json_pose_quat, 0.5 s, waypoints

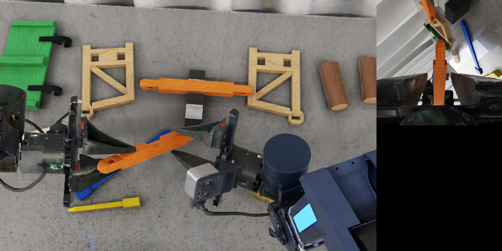R 403 19 108, 41 89 -21, -65 12 -75, 41. L 364 98 157, 6 -96 -26, -65 16 -74, 22. Camera 163 2 834, 35 1 -94, 2 -100 0
{"right": {"position": [0.403, 0.019, 0.108], "rotation": [0.622, -0.658, 0.416, 0.079], "gripper": 0.041}, "left": {"position": [0.364, 0.098, 0.157], "rotation": [0.190, 0.294, -0.738, 0.577], "gripper": 0.022}}

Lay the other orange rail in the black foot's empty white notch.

{"right": {"position": [0.403, 0.020, 0.108], "rotation": [0.621, -0.656, 0.421, 0.086], "gripper": 0.000}, "left": {"gripper": 0.000}}
